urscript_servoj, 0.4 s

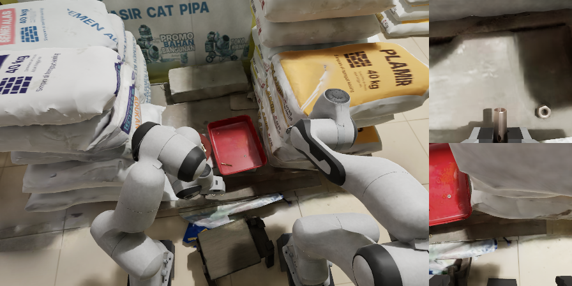R joints 1 -39 -1 -158 0 120 44, 332 -319 423, 1 2 -100, 2 -100 -2, 78. L joints -40 37 8 -150 32 187 -19, 287 93 53, 0 2 -100, -4 -100 -2, 10. Camera -152 43 1302, 50 -1 -87, -5 -100 -2
servoj([0.0094, -0.6726, -0.0154, -2.7649, 0.0075, 2.1015, 0.7660]) # right
rq_move(1) # right
servoj([-0.7029, 0.6530, 0.1336, -2.6108, 0.5634, 3.2638, -0.3250]) # left
rq_move(223) # left

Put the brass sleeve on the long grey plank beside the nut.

servoj([-0.7267, 0.7650, 0.1436, -2.5404, 0.5554, 3.3302, -0.3360]) # left
rq_move(233) # left
